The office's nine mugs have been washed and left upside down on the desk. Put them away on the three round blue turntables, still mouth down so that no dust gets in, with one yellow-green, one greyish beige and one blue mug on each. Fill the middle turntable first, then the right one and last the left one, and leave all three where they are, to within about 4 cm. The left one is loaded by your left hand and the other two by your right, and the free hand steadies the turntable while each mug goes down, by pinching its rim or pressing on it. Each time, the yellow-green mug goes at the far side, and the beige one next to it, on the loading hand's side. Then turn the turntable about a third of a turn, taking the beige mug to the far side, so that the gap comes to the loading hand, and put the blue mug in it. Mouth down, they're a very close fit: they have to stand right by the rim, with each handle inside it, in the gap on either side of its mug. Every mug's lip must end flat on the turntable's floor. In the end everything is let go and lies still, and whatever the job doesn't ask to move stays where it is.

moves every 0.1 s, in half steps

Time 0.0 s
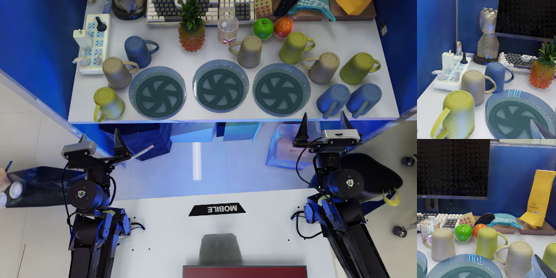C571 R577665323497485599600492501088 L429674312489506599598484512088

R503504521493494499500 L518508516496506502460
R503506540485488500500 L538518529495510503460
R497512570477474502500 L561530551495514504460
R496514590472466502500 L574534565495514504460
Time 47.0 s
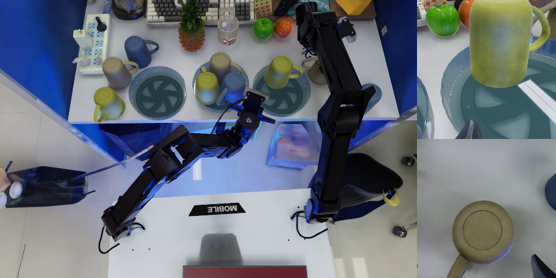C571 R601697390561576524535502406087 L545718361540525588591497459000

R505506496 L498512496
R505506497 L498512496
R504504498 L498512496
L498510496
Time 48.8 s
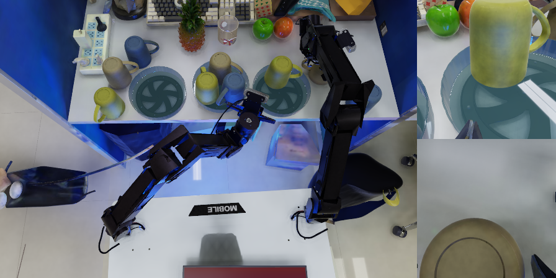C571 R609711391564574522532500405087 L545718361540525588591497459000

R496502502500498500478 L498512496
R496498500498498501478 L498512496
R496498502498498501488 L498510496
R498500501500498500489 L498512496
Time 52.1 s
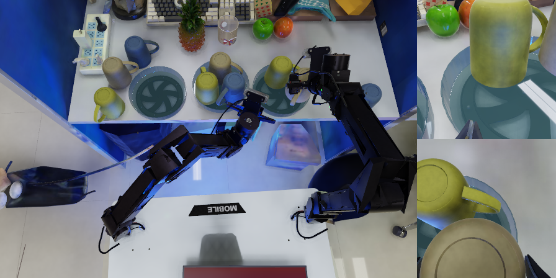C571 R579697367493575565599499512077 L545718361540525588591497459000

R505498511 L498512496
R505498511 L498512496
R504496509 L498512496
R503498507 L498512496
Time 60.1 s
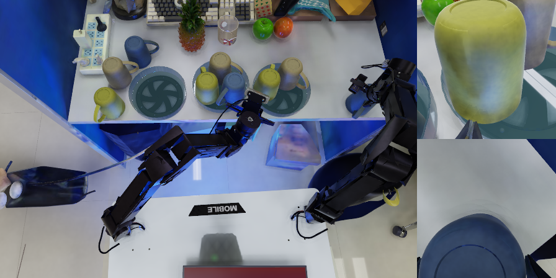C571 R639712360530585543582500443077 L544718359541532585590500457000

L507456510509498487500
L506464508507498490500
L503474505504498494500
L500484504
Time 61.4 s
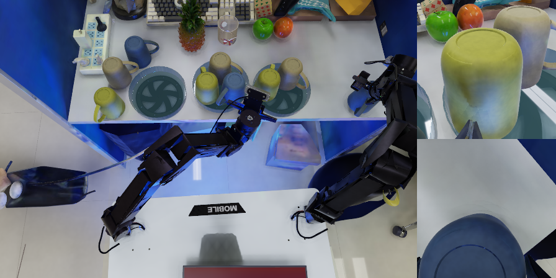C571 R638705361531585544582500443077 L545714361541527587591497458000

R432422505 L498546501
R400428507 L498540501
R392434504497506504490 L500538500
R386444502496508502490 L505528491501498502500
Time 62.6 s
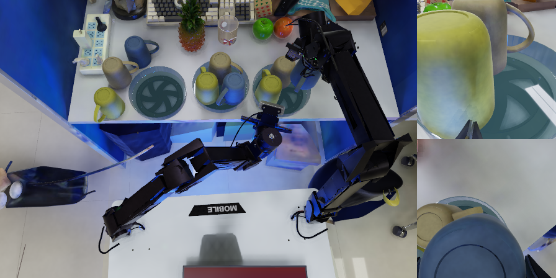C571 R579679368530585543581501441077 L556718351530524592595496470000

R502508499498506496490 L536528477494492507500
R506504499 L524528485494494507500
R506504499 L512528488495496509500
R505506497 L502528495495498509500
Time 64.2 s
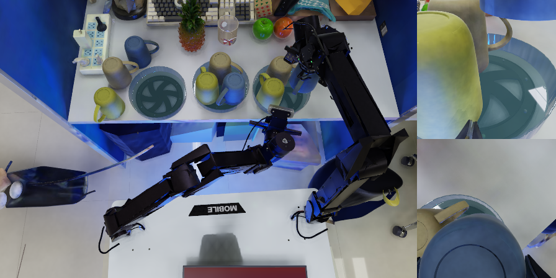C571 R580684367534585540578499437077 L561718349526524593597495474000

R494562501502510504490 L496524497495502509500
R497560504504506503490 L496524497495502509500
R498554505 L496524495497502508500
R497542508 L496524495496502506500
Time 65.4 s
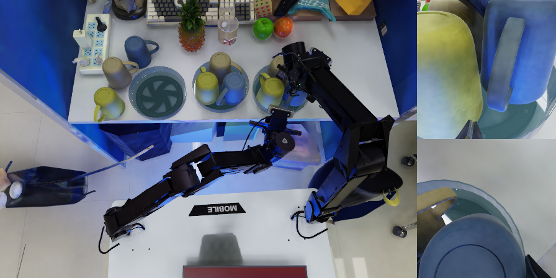C571 R580706367534585539575500434077 L561718349526524594597495475000

R504520503 L497522495495502509500
R501512502 L497524495496502506500
R500506500 L496524497496502506500
L496522497496502506500
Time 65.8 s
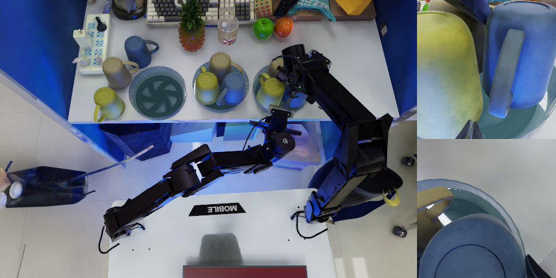C571 R580708367534585539575501434077 L561718349526524594597496475000

L496522497496502506500
L496522495496502506500
L497522495496502506500
L496522497496502506500
L496524497495502509500
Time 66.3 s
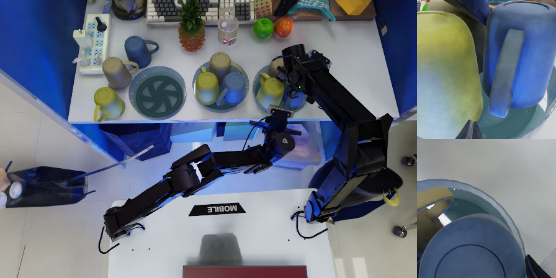C571 R580708367534585540575501434077 L561718349526524594597496475000

R500500500500500500514 L496522495495502509500
R500500500500500500511 L497522495496502506500
R500500500498500501508 L496522497496502506500
L496522497496502506500
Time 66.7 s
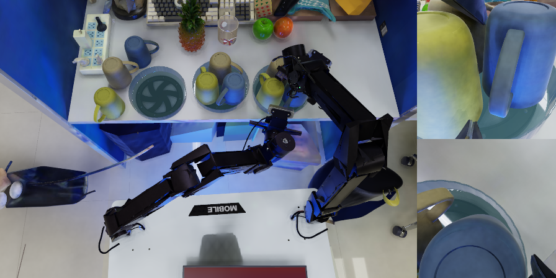C571 R580708367534585540575501434087 L561718349526524594597496475000

L496522495496502506500
L496522495496502506500
R493484494 L496482497496502506500
R489466492 L496440497495502509500
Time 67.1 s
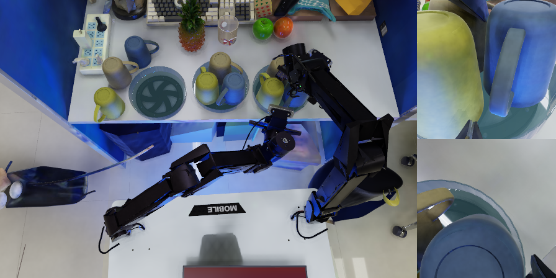C571 R580706367534586539575500434087 L561718349525527593597499474000

R484446485504494498500 L498436496
R478432482505490497500 L504434500
R481450487506490495500 L500440485503498492500
R485476492506492493500 L491440467503496492500
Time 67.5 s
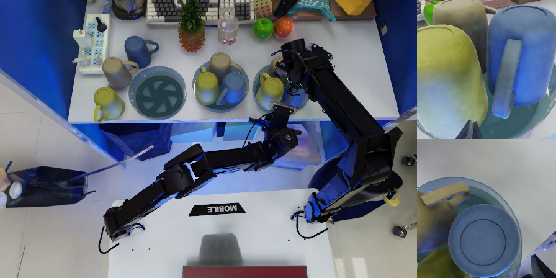C571 R576697364532584544579502438087 L559713347525532592596503473000

R488494493504492494500 L464436466498492490500
R487494495504492494500 L438440476492488493500
R487490500506492495500 L400446494489484494540
R487490500506492495500 L376452503489482494540
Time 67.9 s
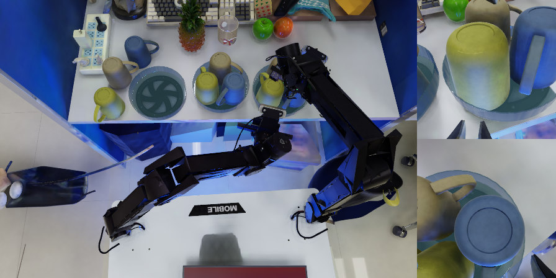C571 R573697363532583546582500443087 L545707341520539590597502478021

R486488498506492495500 L366456512489482494540
R486488498508492494500 L371460512490486493540
R486490498508492494500 L373464511490488493540
R487490500506492495500 L376466509490490493528
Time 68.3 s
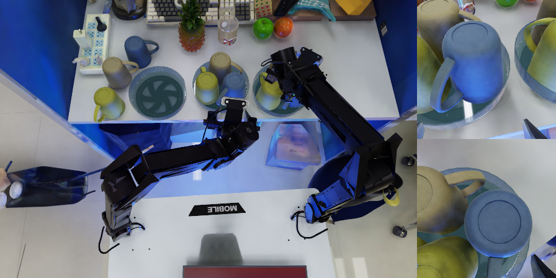C571 R570696362531580551585500447087 L518704343510548587599502487081

R441494492515476491460 L375468512490490493511
R397496487525462486460 L375470512492490493500
R368500487530454488460 L375472512493490494500
R370500492532458489460 L375472512494492496500
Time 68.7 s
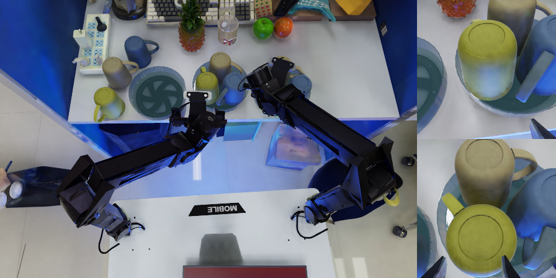C571 R550697359522571567595499470033 L491701344504556583600499495087

R374502495532462492460 L377474511494492496500
R372504496531462495475 L377474511492492497500
R372508496529462495495 L375476512492494497500
R368508496530462497500 L375478512492494497500
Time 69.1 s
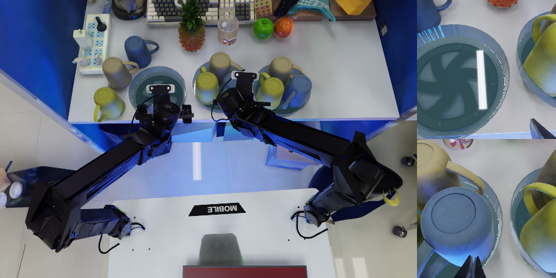C571 R525700357504558581600498497000 L466700345500563578600498502087

R366508496530462499500 L374478510493494499500
R366506496531460501500 L376478509493494499500
R368506500531458505500 L376480509493496499500
R366506501532456507500 L376480509493496499500
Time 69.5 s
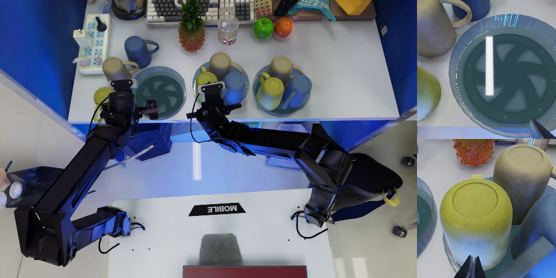C571 R500705356481543588597497523000 L440699345495571571600497509087

R371514507531456510500 L378476513493494499500
R375516512530454512500 L381478514491494500500
R414518518523464511500 L408492516491494500500
R447516518518474509500 L435500517491494500500
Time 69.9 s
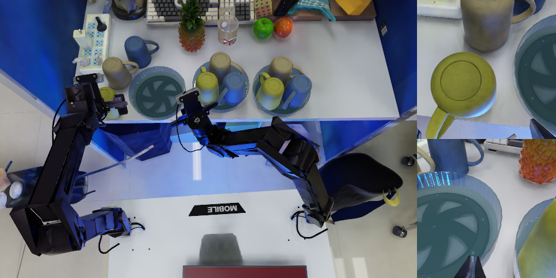C571 R480712357457530585589496546000 L418700346491578562598497517087

R475502514512488507500 L472494515
R489490505507494506500 L491484513
R492484502504496505500 L497480512508502503500
R493488499 L497480512510502502500
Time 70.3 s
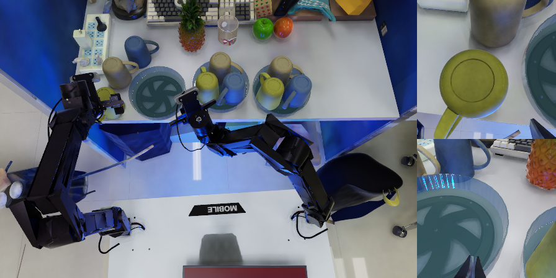C571 R479713359454527584587496549000 L416701347491580560598497518087

R496488500 L500480513510502502500
R496488500 L500480513510502502500
R496492500 L498482510508500503500
R498494501 L497488508
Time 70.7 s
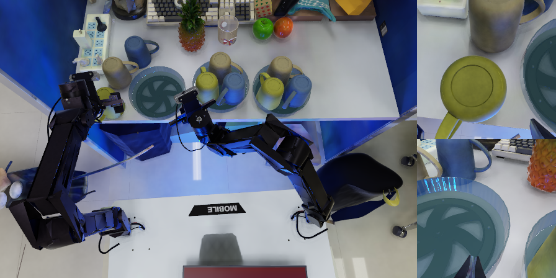C571 R479712359453526584587496550000 L416699348491578562598497517087

R498494501 L498492505
L499494503
hold
hold
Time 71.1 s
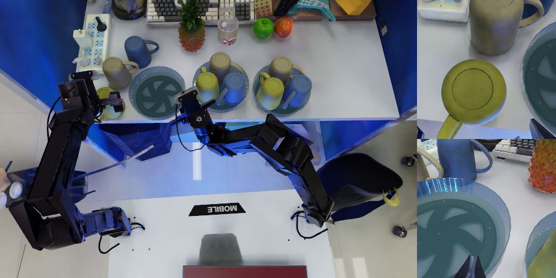C571 R478712359453526584587496550000 L416699348491577563598497517087

hold
hold
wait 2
L495512513503500501500
L492522526504500503500
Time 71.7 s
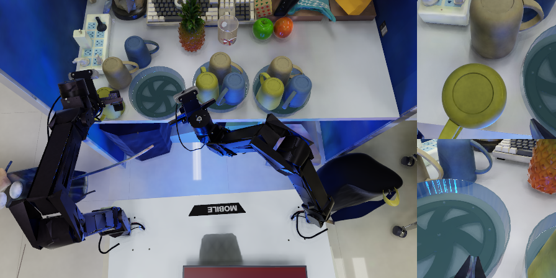C571 R478712359453526584587497550000 L415699350491576564599498517087

L492538530
L492546526501500502500
L493548523
L494548525
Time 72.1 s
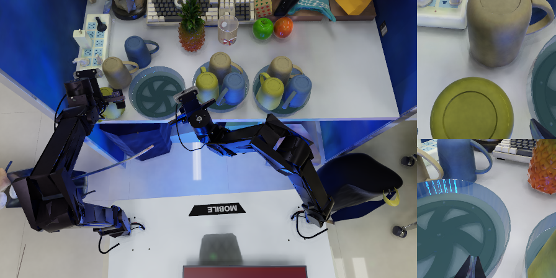C571 R478712359453526584587497550000 L414707355491575565599498517087

L495538518
L498528510
L500516504
L500510500
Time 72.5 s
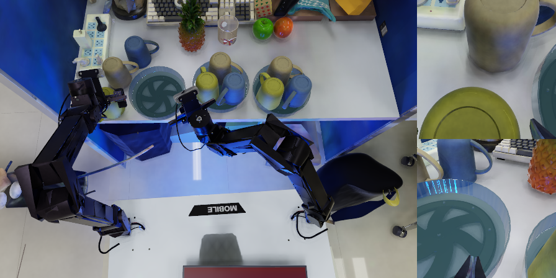C571 R478712359453526584587497550000 L414710358490575566599498516087

L499506494498500501478
L498504492498500501478
L499504494498500501488
L502504495497500499491
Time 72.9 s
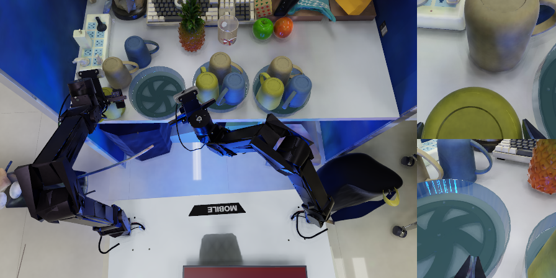C571 R478712359453526584587497550000 L414710358490575566599499516076

L500504496497500499491
L500504496497500499491
L500504496
L502504495
L502504495
L500504496
L501504497
L501504497
L501504497
L501504497
L499504498
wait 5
R496512497500502504500 L501478497
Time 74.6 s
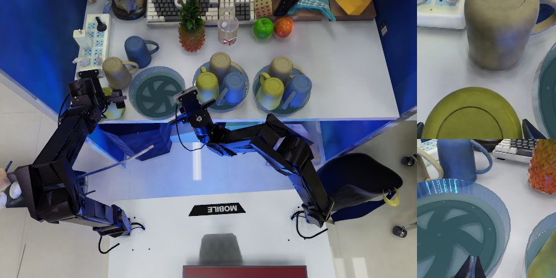C571 R478712359453525584587497550000 L414710357490576565599499516076

R494522496501502506500 L501456497498504501490
R494532496500504504500 L509422505501516502490
R496536497 L514392520507526501490
R500532500 L537404531509536500490
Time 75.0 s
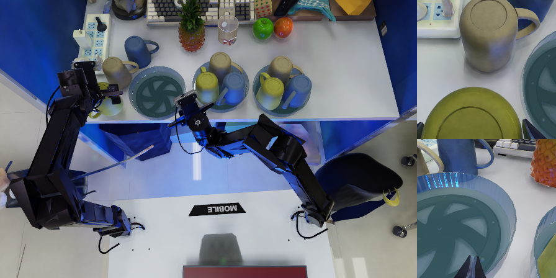C571 R477717358453525585587498549000 L416698357497577563600499506076

R502532499500502504500 L555430534507540501490
R502520499 L583460550506546499490
R502520499 L605472564506552499490
R503520496 L614482570508552498490
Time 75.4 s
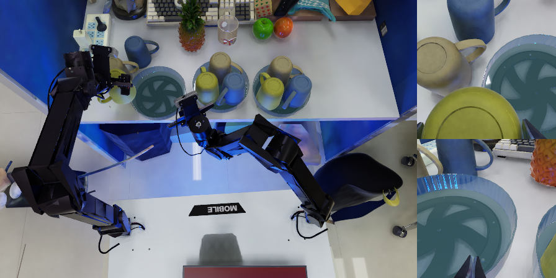C571 R477717359453522586588500548000 L431693366516577561597498478076

R503520496 L614486570508550498490
R503520496 L609494568508548498490
R503520496 L605496564508548498490
R503520496 L580500549508544498490
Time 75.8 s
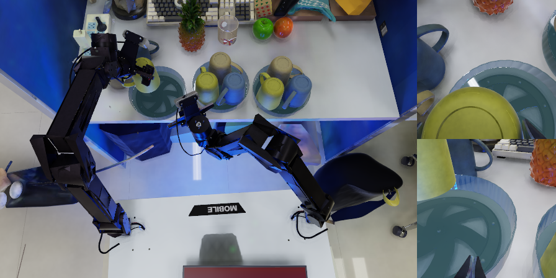C571 R477717359453521586588501548000 L450695377534577553586497450076

R503520496496500495500 L560502534510540498490
R503518496497500495500 L532494521510524498490
R503518496497498495500 L515484513510512498490
R502518495497498493500 L508476512510504498490
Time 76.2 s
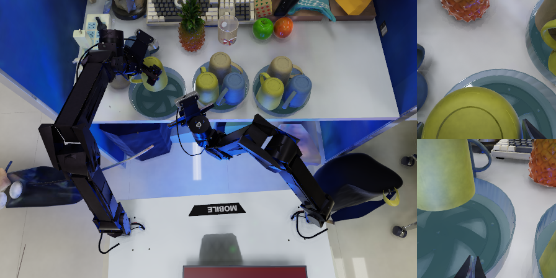C571 R477717359454520586588501547000 L455698379541577549579496439076

R502518495495498494500 L508478512508502498490
R502518495495498494500 L506478513508502498490
R502518495495498494500 L506478513508502498490
R502518495497498493500 L506486508507502497490
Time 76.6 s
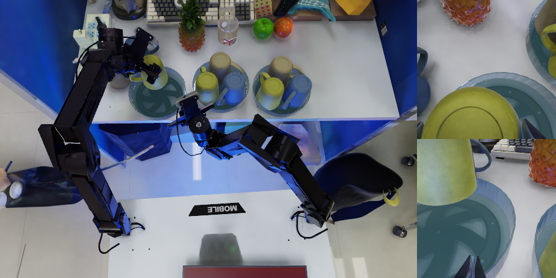C571 R477717359454520586588501547000 L455696380541576550579497439076

R502518495497498493500 L505490506505502497490
R503518496495498494500 L504492505
R503518496495498494500 L501494502
R502518495497498493500 L501496502
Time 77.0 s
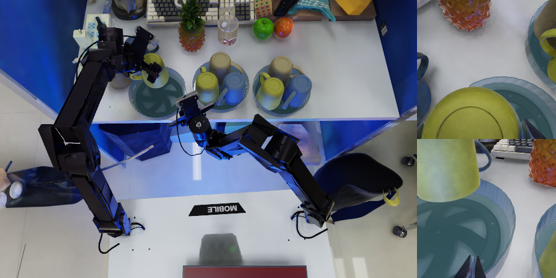C571 R477717359454520586588501547000 L456696381542575551579498439076

R502518495497498493500
R503518496495498494500
R502518495495498494500 L503510501
R502518495495498494500 L505524502
R502518495497498493500 L504534503
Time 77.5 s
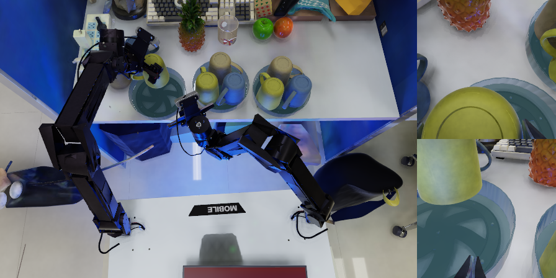C571 R477717359454520586588501547000 L456697381542574552579498438076

R502518495497498493500 L503536505
R503518496497498493500 L501538506
R503518496495498494500 L501540506
R502518495495498494500 L500536504
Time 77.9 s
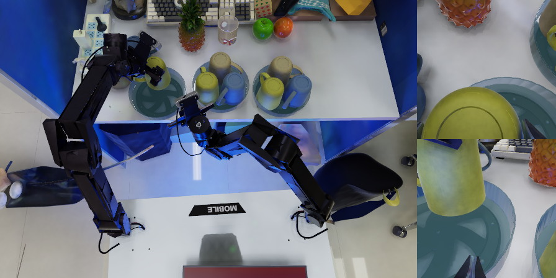C571 R477717359454520586588501547000 L457703382542574552579498438076

R502518495495498494500 L500532504
R502518495497498493500 L499522503
R502518495497498493500 L498514501
R502518495495498494500 L497510499
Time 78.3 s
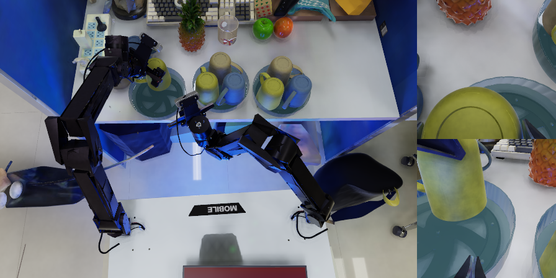C571 R477717359454520586588501547000 L457705383542574552579498438076

R502518495495498494500 L497510499
R502518495497498493500 L499508498
R502518495497498493500 L499506498
R503518496495498494500
